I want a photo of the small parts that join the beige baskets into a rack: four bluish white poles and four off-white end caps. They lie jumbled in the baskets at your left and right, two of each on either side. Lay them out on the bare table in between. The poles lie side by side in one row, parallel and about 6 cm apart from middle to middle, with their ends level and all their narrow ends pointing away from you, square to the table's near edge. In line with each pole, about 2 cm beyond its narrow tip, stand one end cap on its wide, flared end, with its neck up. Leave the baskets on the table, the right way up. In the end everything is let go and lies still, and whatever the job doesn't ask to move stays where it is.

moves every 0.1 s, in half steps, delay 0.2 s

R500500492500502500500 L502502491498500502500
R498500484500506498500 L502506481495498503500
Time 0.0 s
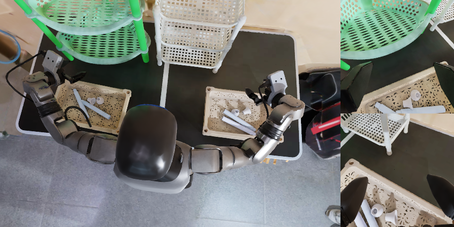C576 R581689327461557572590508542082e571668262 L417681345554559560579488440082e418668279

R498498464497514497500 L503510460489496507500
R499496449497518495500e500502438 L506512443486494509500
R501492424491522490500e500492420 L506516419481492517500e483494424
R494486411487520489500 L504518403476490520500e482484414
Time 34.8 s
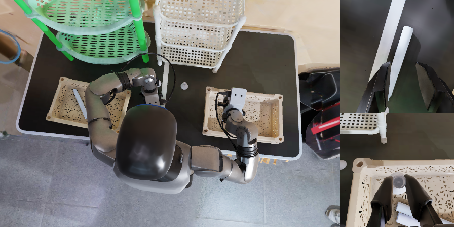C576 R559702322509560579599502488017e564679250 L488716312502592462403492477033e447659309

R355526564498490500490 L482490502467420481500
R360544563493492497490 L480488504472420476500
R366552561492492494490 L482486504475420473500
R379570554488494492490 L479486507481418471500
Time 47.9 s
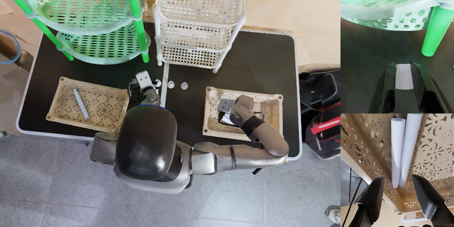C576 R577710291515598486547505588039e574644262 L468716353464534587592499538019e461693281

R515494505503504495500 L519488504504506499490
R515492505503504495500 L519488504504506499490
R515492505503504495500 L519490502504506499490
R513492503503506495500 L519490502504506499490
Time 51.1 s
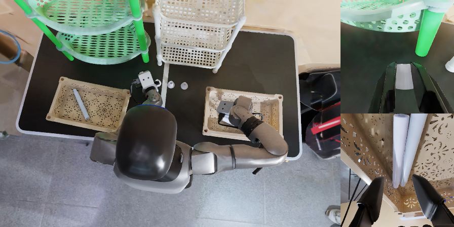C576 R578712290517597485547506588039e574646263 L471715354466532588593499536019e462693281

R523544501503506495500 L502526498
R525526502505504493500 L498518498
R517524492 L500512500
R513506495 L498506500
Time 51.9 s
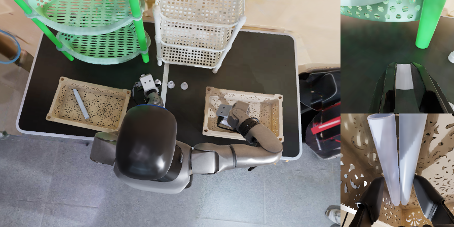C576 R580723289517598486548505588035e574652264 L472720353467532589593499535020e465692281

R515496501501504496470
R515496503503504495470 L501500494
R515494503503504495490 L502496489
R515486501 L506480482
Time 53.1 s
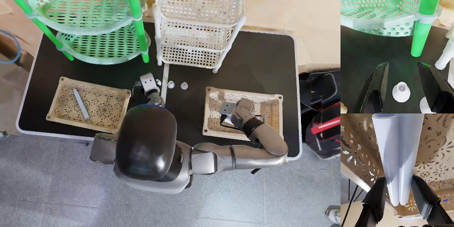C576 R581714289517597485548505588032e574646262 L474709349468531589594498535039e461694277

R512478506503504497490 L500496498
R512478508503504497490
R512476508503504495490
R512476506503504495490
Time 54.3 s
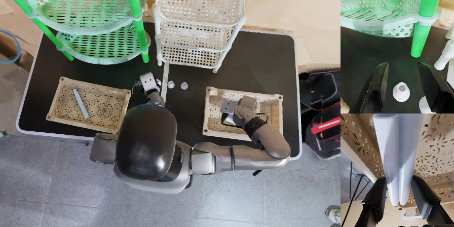C576 R580709289516598485548506588032e574642261 L474708349468532589594498535039e461694277

R515490505505504495490
R515490505505506495490
R513492505503504495490
R513492505503504495490
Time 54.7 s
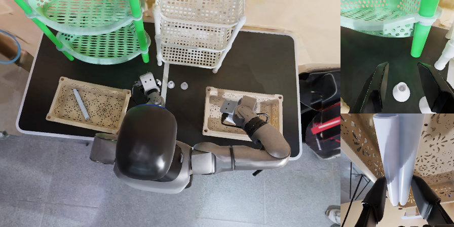C576 R580709289516597485548505588032e574642261 L474708349468532589594498535039e461694277

R514492507503504495490
R513490505503504495490
R513490505503504495490
R515490505503504495490
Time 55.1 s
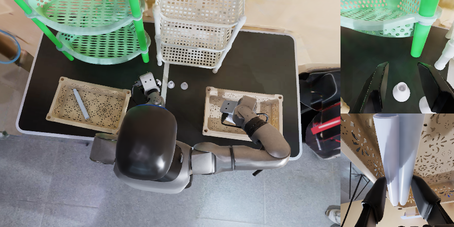C576 R580709289517597485548505588032e574642261 L474708349468532589594498535039e461694277

R516490507505506495490
R510490508505498495490 L497500497498506500500
R502488510507490496490 L494500491496512501500
R486484518509474496490 L488498484492528500500
R472480523514460497490 L483496479489542496500
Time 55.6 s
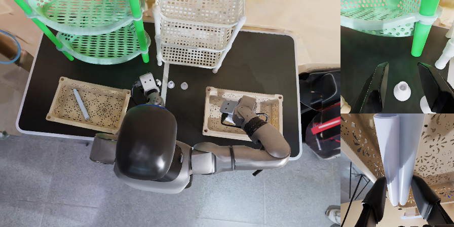C576 R580709289517597485548505588032e574642261 L474708348468533589594498535039e461694277

R450478534516440496490 L476494467483558498500
R438474541520428498490 L473492461479570497500
R418478547521418501490 L465492457473576500500
R409478551519414502490 L463492453471580500500
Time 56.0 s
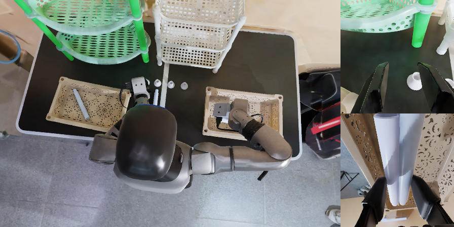C576 R573707293519598496521500598032e573640260 L468709344492541591600502508039e444692271

R396484558517410504490 L459492454470578505500
R392488557515410503490 L455490457471576507500
R391500554510412500490 L450488462474576512500
R389510552508414498490 L443488464477574516500
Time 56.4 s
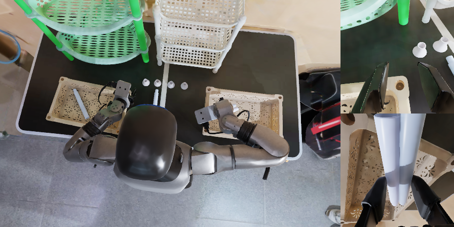C576 R553705304509599514467490594032e573645264 L461710336531558575591504460039e422679267

R391530552503416493490 L438488469480574521500e471418509
R392546549501418487490 L435488474485574526500e485436514
R401568543499424480490 L429492477489574531500
R410580537500430473490e419528586 L423494477492576535500
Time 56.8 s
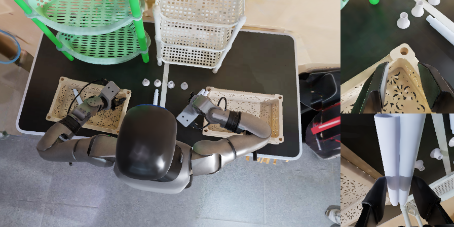C576 R531706314497598520427484566032e570657276 L454711328552571547567500425039e414663267

R433582530500444473490e423516569 L423498477494576536500
R452580523502456473490 L420500473494576538500
R477564516501474479490 L418502474497578542500
R486544518505484485490 L416502474500578543500
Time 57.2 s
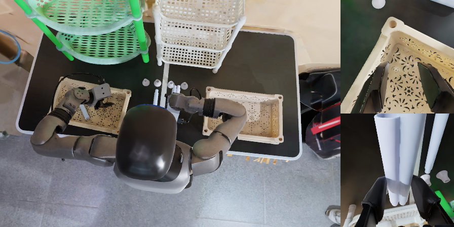C576 R509720320499598519403494522032e554665293 L445710322553584512519502402039e413656271

R502520518506496490490 L415504476503578542500
R504506516505500497490 L413504479507576539500
R507496515e500480508 L414502483511576539500
R505494513e498478511 L414502483513576538500
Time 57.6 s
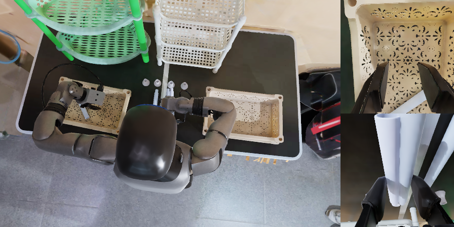C576 R505727321504598519401502511032e548668296 L434712316533594491470501405039e414655275

R504496509 L417500486516574535500
R503498505 L420498490517572531500
R502496510 L431494495518560525500
R502494510 L438492500517548521500
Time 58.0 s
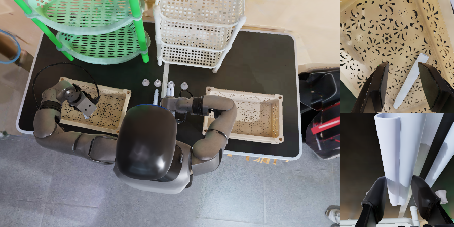C576 R506727322505598521401503510032e548665297 L424714312511599488434498425039e414656277

R503494512 L453490502514532515500
R503494512 L463488506511522514500
R503494512e497486507 L475488508508508508500
R503494512e497486507 L481488508507502505500
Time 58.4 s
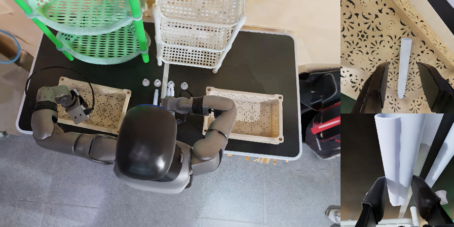C576 R506727321505598520401503510032e548666297 L415715309497600494413495451039e414655276

R504496509 L486488509507496503500
R504498509 L488486509505496503500
R503494512 L488486509505496503500
R503494512 L488488509505496503500
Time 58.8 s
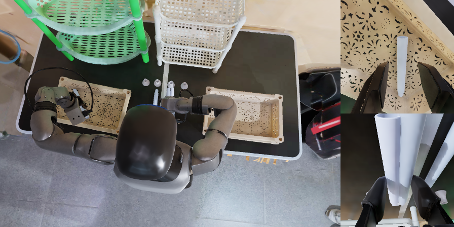C576 R506727321505598521401503510032e547664298 L414715309495600497411494455039e414655275

R503494512 L490488509505496503500
R503494514 L488488509505496503500
R503494512 L488488509505496503500
R503494512 L488488509505494503500
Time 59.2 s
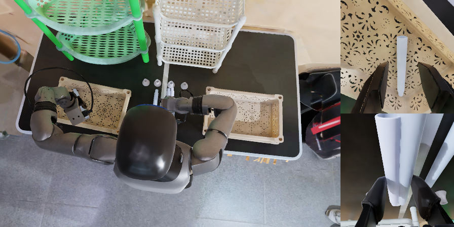C576 R506727321505598520401503510032e547664298 L414715309495600497411494455039e414655275

R503494514 L488488509505496503500
R503494514 L488488509505496503500
R503494512 L488488511505496503500
R503494512 L488488511505496503500
R503494512 L488488509505496503500
R503494514 L487490505502494502500
R503494514 L487490507502494502500
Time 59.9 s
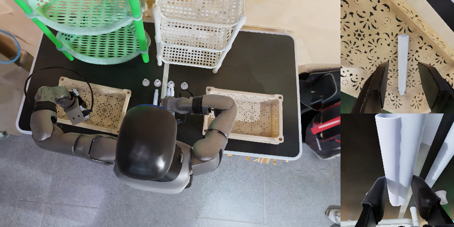C576 R506727321505598520401503510032e547664298 L414715309495600497411495456039e414655276

R503494512 L490488509502496502500
R502494510 L489490505
R502494510 L489492505503496503500
R500494510 L489492505505494503500
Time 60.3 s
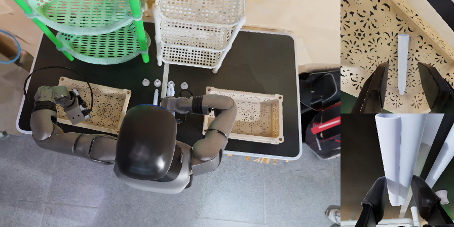C576 R506727322505598520401503511032e547664298 L414715309495600497411495456039e414655276

R500494508 L487492507505494503500
R500494508 L490488510505496503500
R500494508 L488486511505496503500
R500494510 L489490507503496503500
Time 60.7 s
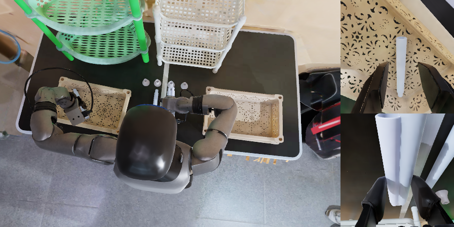C576 R506727322505598520401503511032e547664298 L413715308495600496411494455039e414655275

R500494510 L489490507502494502500
R500496508 L487490507504494501500
R500496508 L489490507504494501500
R500496508 L489490507504496501500
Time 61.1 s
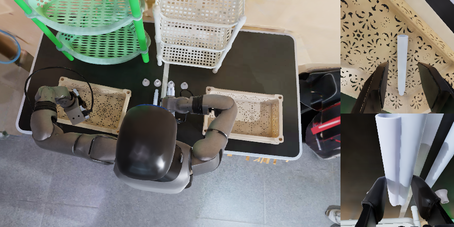C576 R506727322505598521401503511032e547664298 L414715309495600497411494456039e414655276

R499496506 L490488509505496503500
R499496506 L488488509505496503500
R499496506 L488488509505496503500
R499496506 L488488509505496503500
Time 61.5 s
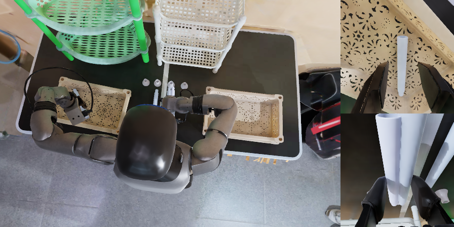C576 R506727322505598521401503511032e547664298 L414715309495600497411494455039e414655276

R499496506 L488488509505494503500
R501502506 L488498511505494503500
R503508503500504500490 L487508513505494503500
R504522501500506500490 L486530511503494503500
R504532499498506500490 L483546508501494504500
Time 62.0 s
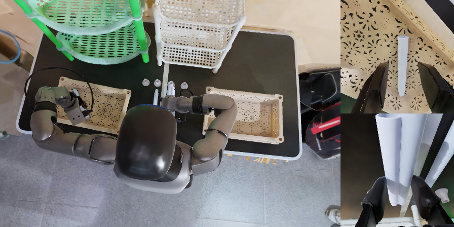C576 R506727322505598521401503512032e547664298 L414716309496600497411495455039e414656276

R504534499 L482550504501496504500
R504530501 L478544501501496506500
R504522499 L478526501501494506500
R504514499 L480514502501494506500
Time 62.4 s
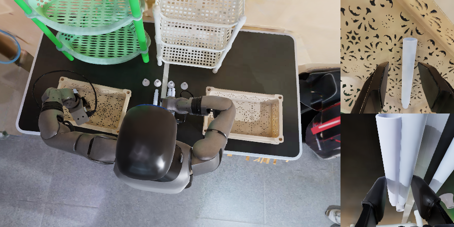C576 R507731322505598520401502514031e547666297 L415723311497600498411496455039e415661278

R502508500 L482502504503494503500
R502506500 L486498503503494503500
R502504500500500498514 L487492505502494502460
R502504498500500498513 L488492503502496502460
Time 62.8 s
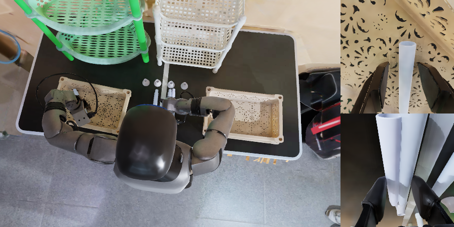C576 R507733322505598520401502515031e546667297 L413728310495600497411494455039e417664279

R502504498500500498511 L488492503502496502474
R502504498 L488494503502496502484
R502498500 L488492503502494502484
R502492500 L486492503500494502484
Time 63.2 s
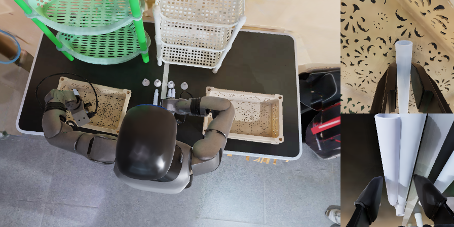C576 R506733322505598520401502515043e546667297 L414728310495600498411495455016e416664279

R504480499 L488484503502494502490
R506470499 L486478501501494504490
R512470497500500500488 L488458503
R513478495498500500488 L492446510504496501490
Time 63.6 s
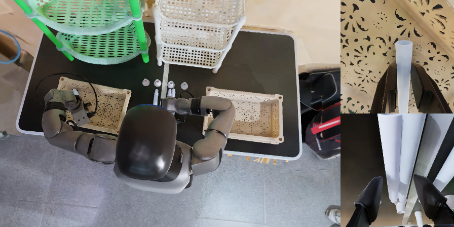C576 R507731323506598521401502515043e547666297 L413728310495600497411494455016e416663279

R511486495498500500492 L494452508504496499490
R507492496500500500494 L496458509506496499490
R506494499500500500495 L494462508504494499490
R504496501e503486503 L492462510504494501490
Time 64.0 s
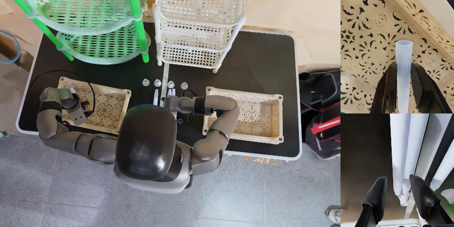C576 R509728322505598520401503515030e549664297 L413722310494600497411493455016e415660277

R504498501 L494468510504496499490
R505500497 L492470508504496501490
R507502494 L491476506504496501490
R504502499 L492476508504494501490
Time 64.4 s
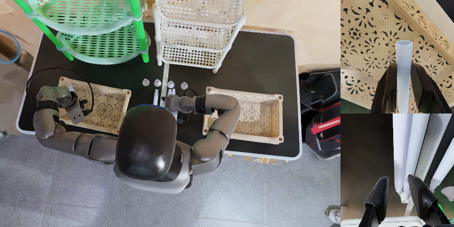C576 R510727322506598521401503515027e550662297 L413717310495600497411494455016e414657277

L492474510506494501490
L490472510504494501490e498472500
L490478510504496501490e498476500
L491486506504496501490
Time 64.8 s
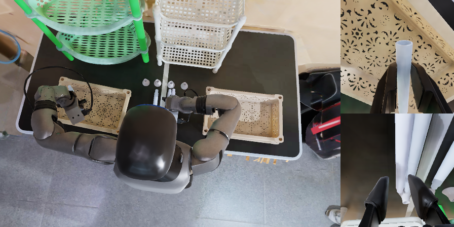C576 R510727322506598520401503515027e550662297 L413715310495600497411494455016e414655277

L492494502504494501490
L491490506504494501490
L493486514506494501490
L491486512506496501490
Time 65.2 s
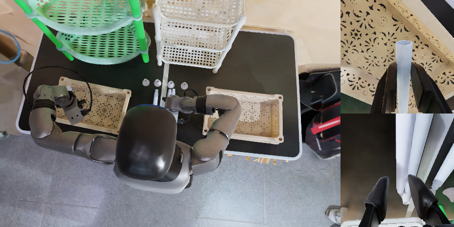C576 R510727322506598520401503515027e550662297 L413714309494600496411493455016e414653277

L490490509504496501490
L490490509502496502490
L488488509503494503490
L489490505503494503490
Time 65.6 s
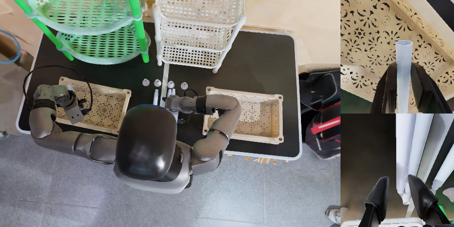C576 R511727322506598520401503515027e550662297 L413714310496600497411495456016e414653277

L489490505503494503490
L490488509504496501490
L490488510506496501490
L489490507505496503490
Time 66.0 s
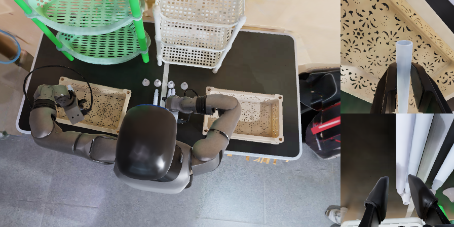C576 R511727322506598520401503515027e550662297 L413714310495600496411494455016e414653277

L487490507505494503490
L488486511505494503490
L486486511505494503490
L488486511505496503490
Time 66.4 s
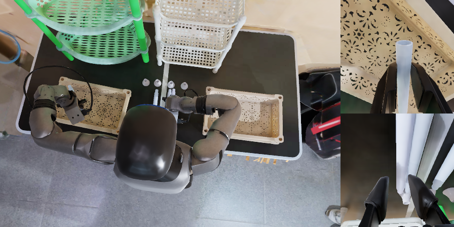C576 R511727322506598520401503515027e550662297 L413714309495600496411494455016e414653277

L489488507504496501490
L489490507505496503490
L487490507505494503490
L488488511505494503490
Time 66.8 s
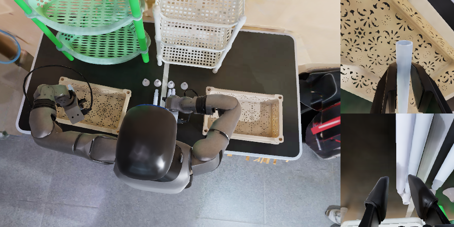C576 R511727322506598520401503515027e550662297 L413714310495600497411494455016e414653277

L488486511505494503490
L488488509505496503490
L489490507504496501490
L488488509505496503490
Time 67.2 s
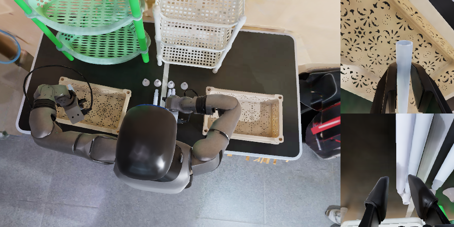C576 R511727322506598520401503515027e550662297 L413714310495600497411494455016e414653277

L488488509505496503490
L488488509505494503490
R500504500 L494486510507498503490
R500508502 L500486510509500502490
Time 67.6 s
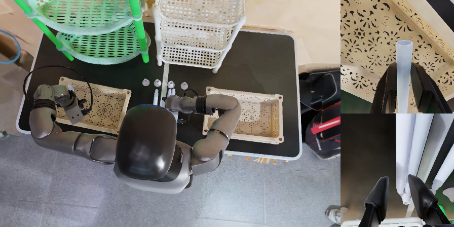C576 R511727322506598520401503515027e550662297 L413714310495600497411494455016e414653277

R501518506 L515482513510504500490
R503526505 L526480517514506499490
R505528505 L537476518518510498490
R507524505 L544476523520512496490
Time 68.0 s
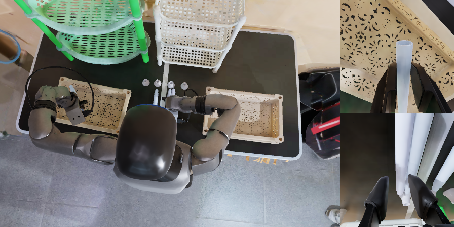C576 R510729322506598520401503515027e550663297 L415714309495600498409494458016e413651275

R507520503 L564472529521516493490
R506516501 L576472528521516493490
R506512499 L554476522518512496490
R503508497 L556478522516510496490
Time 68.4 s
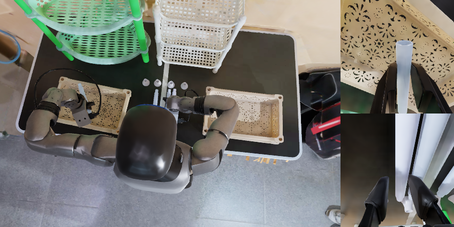C576 R511732323506598520401503515027e549664297 L424712308498600504406499467016e413648273

R503506497 L560478521516512496490
R503506497 L553482517512510497490
R503506497 L556488510508508498490
R503504497 L563490508506510499490
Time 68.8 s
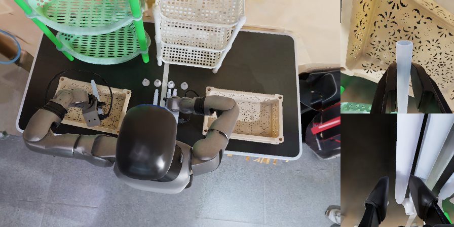C576 R511733323506598520401503515027e549665297 L436710310502599511403505477016e413647273

R502504500 L556492504504508499490
R502502500500500500473 L552500496498508502490
R502502500500500500473 L557504497497508505490
R502502498500500500485 L551504499497506503490
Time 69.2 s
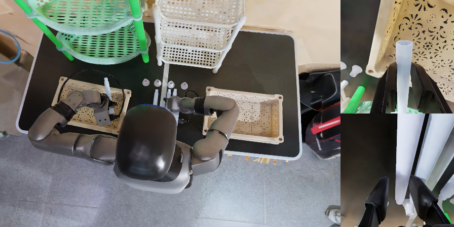C576 R512734323506598520401503515022e549665296 L447709310505599515401507485016e413652275

R502502498500500500485 L548512493493506506490
R502502498500500500485 L552518494492508508490
R502502498 L543514498495506503490
R503498497 L534522496492508510490
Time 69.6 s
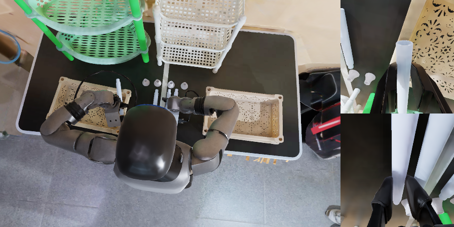C576 R511734323506598520401503515016e549665296 L458710309505599512400506492016e417661280

R505494495 L533524501492508512490e532518542
R505494497 L534520505494508510490e530508542
R511488493 L516526500493504514490
R519482492 L516530498492504510490
